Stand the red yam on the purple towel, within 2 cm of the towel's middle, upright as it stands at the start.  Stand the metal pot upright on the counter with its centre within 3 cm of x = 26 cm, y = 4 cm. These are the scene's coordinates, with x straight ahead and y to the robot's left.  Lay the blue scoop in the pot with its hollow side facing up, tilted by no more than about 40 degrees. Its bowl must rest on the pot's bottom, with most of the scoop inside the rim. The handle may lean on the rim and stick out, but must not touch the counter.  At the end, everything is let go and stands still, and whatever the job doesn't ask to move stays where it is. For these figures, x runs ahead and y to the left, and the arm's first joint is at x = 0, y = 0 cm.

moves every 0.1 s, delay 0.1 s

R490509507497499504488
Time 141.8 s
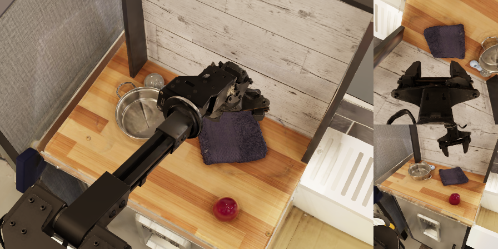C565 R521683337522594528403520510050

R479521514495498508488
R482517511495498506493
R480519511493498509500
R477521513491498513500
R474525515489496516500
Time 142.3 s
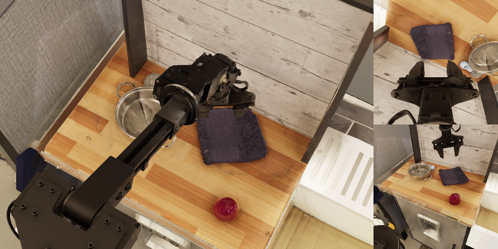C565 R515688341512597522401511506039

R473526514488495516500
R476524513490496514500
R478523511491497512500
R481520510493497509500
R488514505495498505500
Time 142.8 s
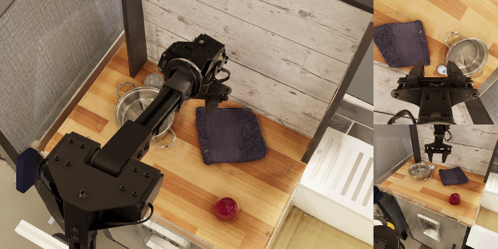C565 R503698348487599506401487503039

R490512503497498504500
R491512503498499504500
R491513503497499503500
R492512503498499503500
R491511503498499503500
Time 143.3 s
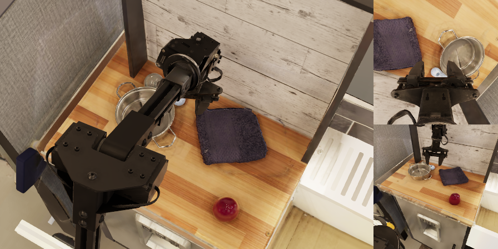C565 R501702350483598503402483502039

R492511503498499502500
R492511503498499502500
R492510503498499502500
R495508502
R496506501
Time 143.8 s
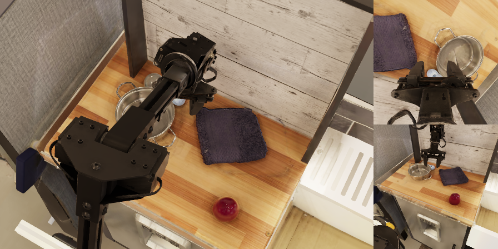C565 R499705351481598501402481501039

R496505500
R497504500
R496504500
R498504500
R498503499
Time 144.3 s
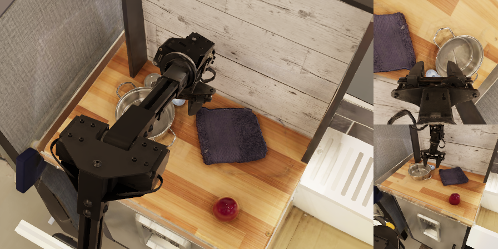C565 R498705351480598500402480501039

R499501500
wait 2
R497509498
R495518496
R495519497
R496518498
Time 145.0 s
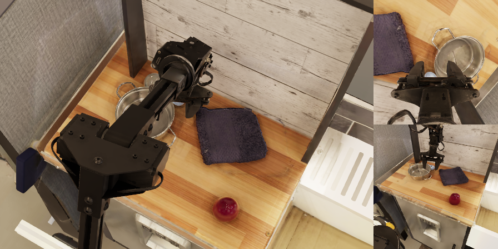C565 R497709351480598500402480501039

R497513499
R498510499
R500506500501499500462
R500503500501500500462
R501501500501500500476
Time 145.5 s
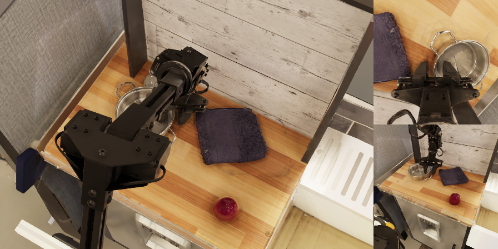C565 R496713351479598500402479501015

hold
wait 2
R502491501
R503481502
R506471499
R510463496
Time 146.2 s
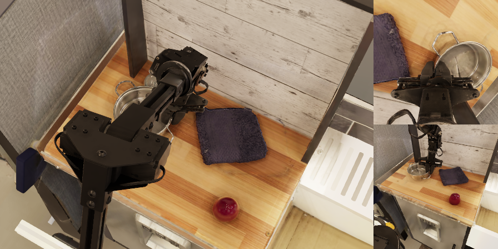C565 R495711350477597498403477500005

R510473499
R507487500
R505495499
R505496499
R504496499
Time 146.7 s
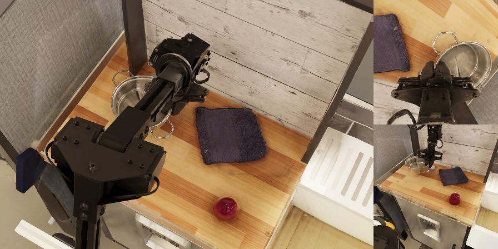C565 R495704350477597500403477499005

R505496499
R504497499
R503497500
R501498500
hold
hold
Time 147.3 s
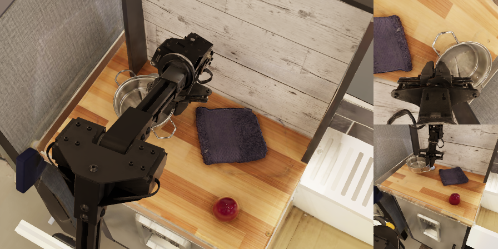C565 R496704350477597500403477500005

hold
R504504486499503500496
R509507472500507500496
R508506475500506500496
R510505475500509500496
R511504472501511499496
R512504470501511499496
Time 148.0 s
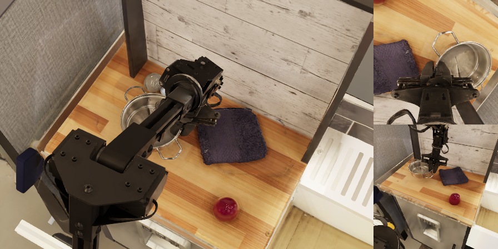C565 R500705340477597501403477510005

R512506473501510499496
R509508476501508500496
R506510478500506500496
R506508483501505499496
R503506490501503500496
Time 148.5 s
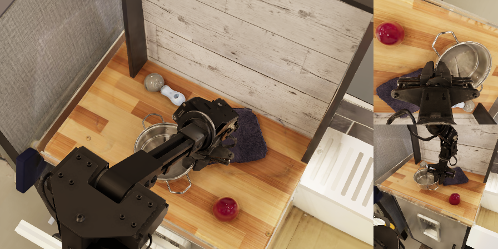C565 R505708327479598504405479523005

R501508494
R499510496
R498511496
R497511497
R498511497
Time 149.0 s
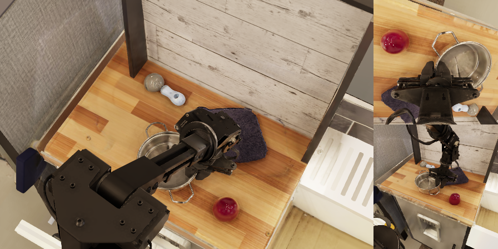C565 R506710325480598505405479524005

R498511497
R498511497
R498508498500501500528
R498505499500501500528
R499504499500501500520
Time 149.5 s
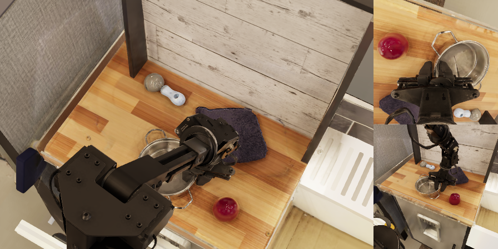C565 R506713324480598505405479524020

R499504499
R499503499
R499503499
R499502499
hold
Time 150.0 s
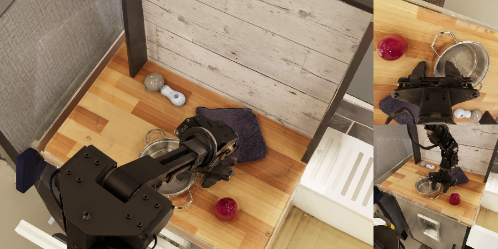C565 R505713324480598505405479525031

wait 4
R503489501
R505477502
R510466497499499497519
R515457494500498494519
R519469486500497490511
R520485481499496488500
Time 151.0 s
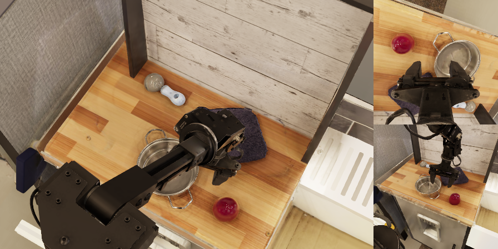C565 R508703322483598504404483522049

R517494480498497490500
R510496487499498494500
R508501491500499495500
R508505492500499496500
R507506492499499497500
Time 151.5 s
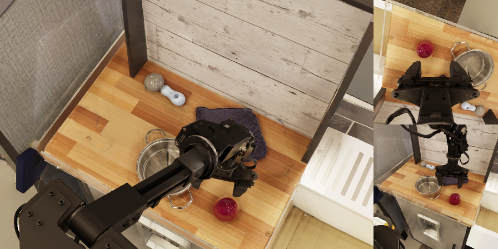C565 R514701315495600502402495520049

R505505493
R504504494499498498500
R505504494
R505504494499499498500
R505505494
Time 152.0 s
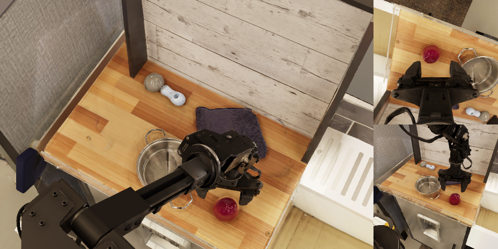C565 R517703312499600502402499519049

R503504495
R502501498
hold
hold
hold
R501508499
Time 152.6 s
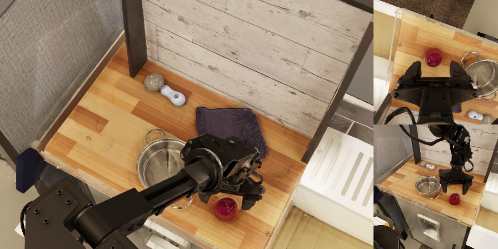C565 R517704311499600501402499519049

R501516499
R500520498
R499519498
R499514498
R499511499
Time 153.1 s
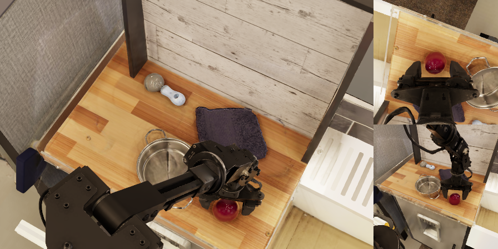C565 R518712311500600501402500519049

R500506499500500500494
R500502500500500499494
R500500499500500500488
R500500500500500500488
R500500500500500500488
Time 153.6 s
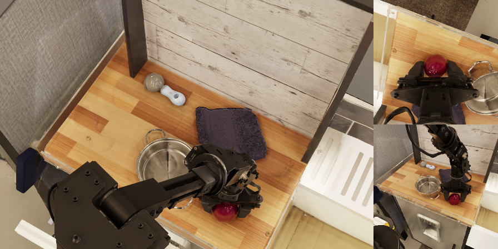C565 R518714311500600501402500518039

R500499500500500500488
R500500500500500500494
R500500500500500500494
R501490501500500500494
R503480503500500500504
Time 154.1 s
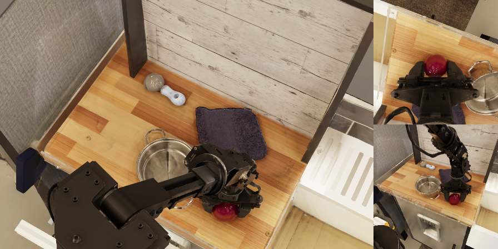C565 R518713311500600501402500518039

R501473507
R500469511
R500479508
R500491505
R498497502
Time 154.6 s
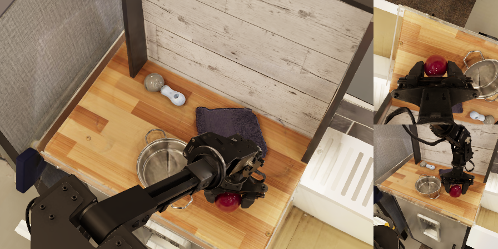C565 R518705312500600501402500519039

R498498502
R498498502
R498498502
R499498502
hold
R500498501
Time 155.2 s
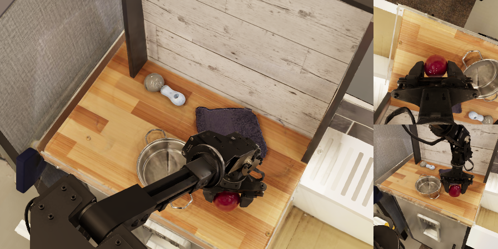C565 R518704312499600500402499518039

hold
hold
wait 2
R500501515500497500500
R501502530500493500500
R501502538500490500500
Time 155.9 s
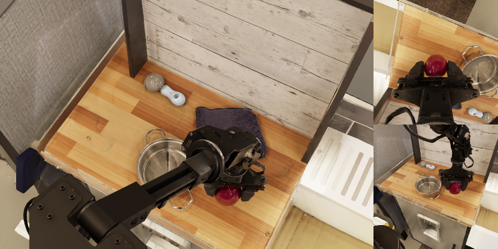C565 R519703316501600502401501516039

R500503537499488501500
R501501536500488501500
R501505533499490501500
R501509528499492501500
R500510523499493501500
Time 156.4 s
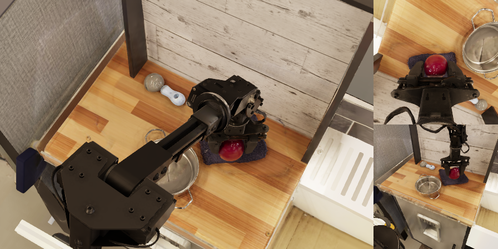C565 R520703334501600501400501500039

R500508519500495501500
R500506513500496501500
R499509507
R500510505
R500511504
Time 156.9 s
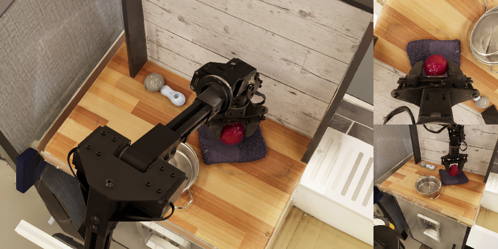C565 R521706341501600500400501493039

R500510504
R500509505
R501509504
R501509504
R501506504501500499514
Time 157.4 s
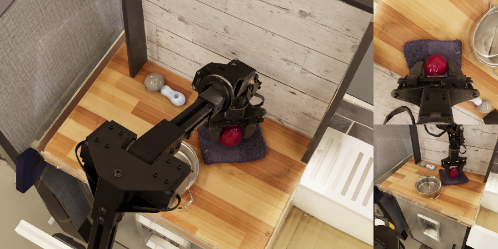C565 R520709341499600498400499493039

R501504503501500499512
R501502503501500500508
R501502503
R501503501
R500503501
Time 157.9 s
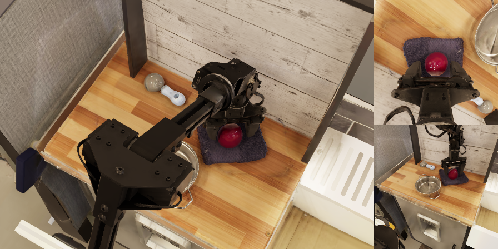C565 R520710342500600499400500492049

R500502501
hold
hold
hold
hold
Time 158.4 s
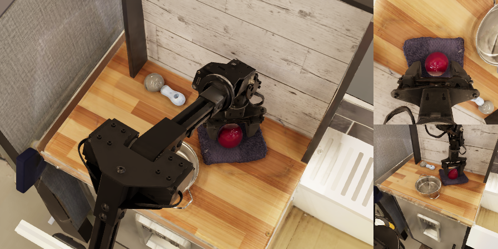C565 R521710342500600499400500492049

R499489500
R499478499
R496471496503498501496
R494465495507496502500
R490470495510493505500
R487477495511492509500
R484486495511491510500
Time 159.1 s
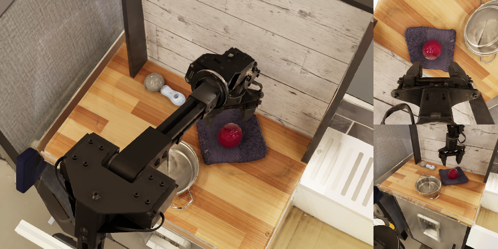C565 R515697344494599514402497480046

R485490493510492510500
R485495493510492510500
R485497495511492510500
R486501497511492510500
R486503500512492509500
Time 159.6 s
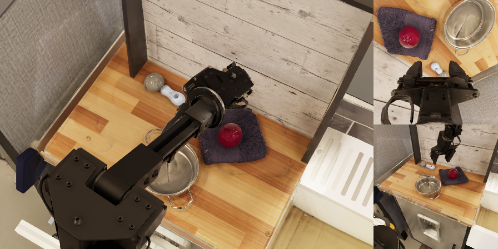C565 R506694343475593528409486462046

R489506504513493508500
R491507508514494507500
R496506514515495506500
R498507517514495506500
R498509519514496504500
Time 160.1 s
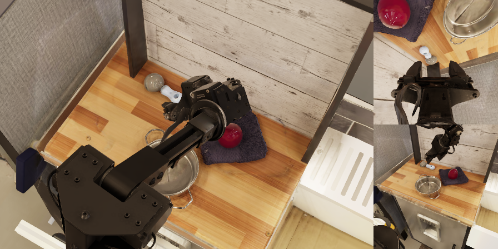C565 R499696349457577547419489443046

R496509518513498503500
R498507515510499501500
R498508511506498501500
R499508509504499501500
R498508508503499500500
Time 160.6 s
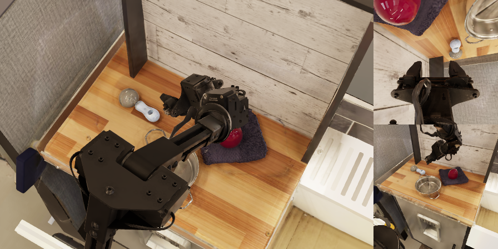C565 R499700356453567557420495440046

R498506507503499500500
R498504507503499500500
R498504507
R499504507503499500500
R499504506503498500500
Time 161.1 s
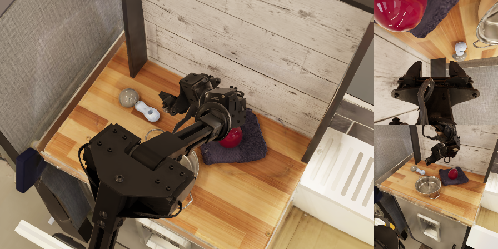C565 R498703359452565559421498438046

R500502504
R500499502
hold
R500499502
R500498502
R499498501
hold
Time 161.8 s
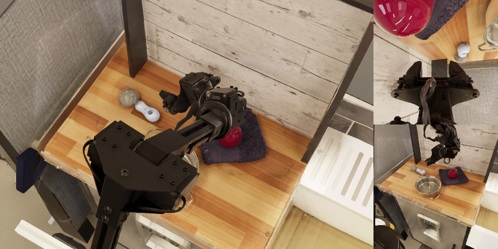C565 R498704359452565559422499438046

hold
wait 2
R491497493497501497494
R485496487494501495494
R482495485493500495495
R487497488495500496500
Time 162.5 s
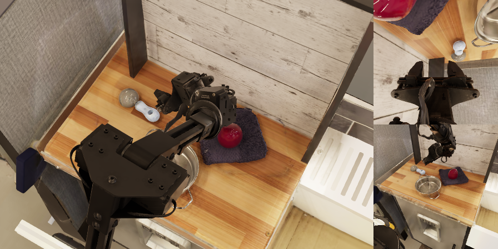C565 R495702358455568558421500439040

R490500490496500497500
R491503491496501498500
R491504493497501497500
R492503493497500498500
R493502494497500498500
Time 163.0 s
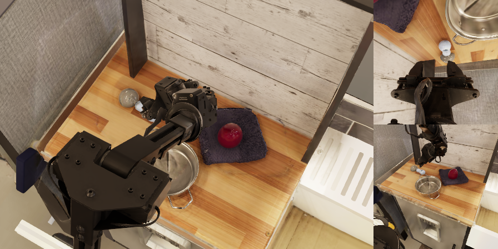C565 R490702355458573555421500439039

R494503493497500498500
R494504493497501498500
R495503494
R497502496
R499501497
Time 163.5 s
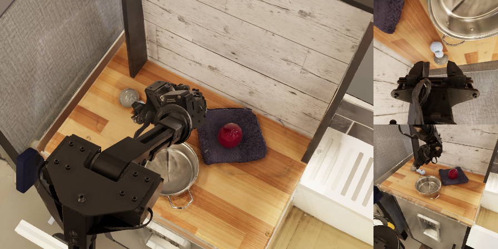C565 R487703353460575552421500439039

R501501498
R501501498
R501501498
R500501497
R501500498
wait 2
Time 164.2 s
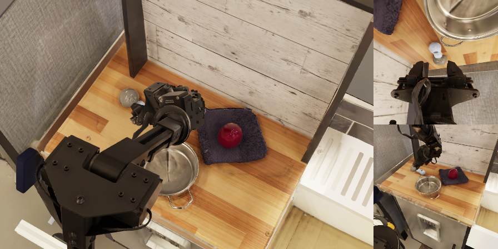C565 R486704352460575552421500439039

hold
R499509501
R498519503
R497519504
R497517505
R498513504
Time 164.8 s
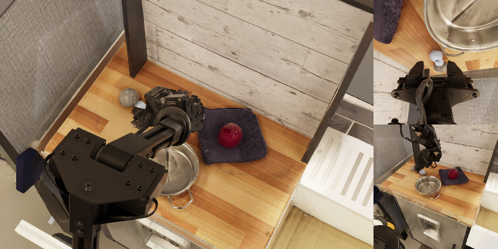C565 R486709353461576552420500440039

R499511503
R499506502500499500461
R499503501500499500461
R499501502501500500476
R499501502501500500481
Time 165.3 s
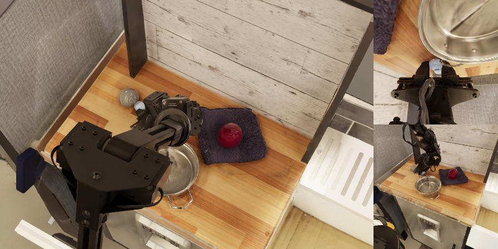C565 R486712353460577551420499439020

R499501502500499500481
R500501501500499500481
R498492499
R496484496
R501473497
R506464498
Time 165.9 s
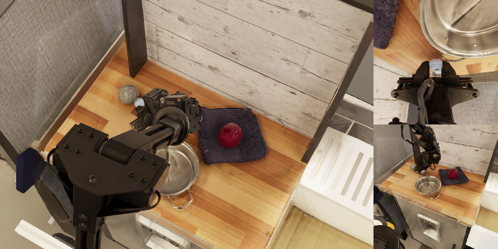C565 R486708353462577551420500440020

R509467489
R510472481
R510483486
R506493493
R502499496
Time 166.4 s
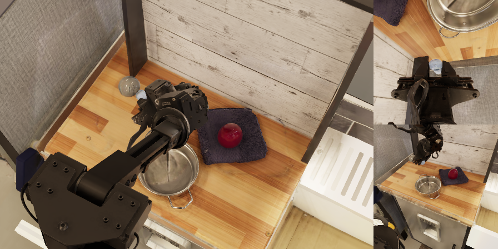C565 R488697350462576552421503438020

R501500496
R501500496
R502500496
R502500497
R501500498
hold
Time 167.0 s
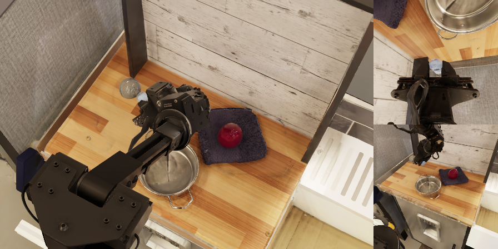C565 R488697349461576552421501439020

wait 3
R501500500494512507490
R500501500488523515490
R500500500484532521490
R500500500480539525490
R500500500478541527490
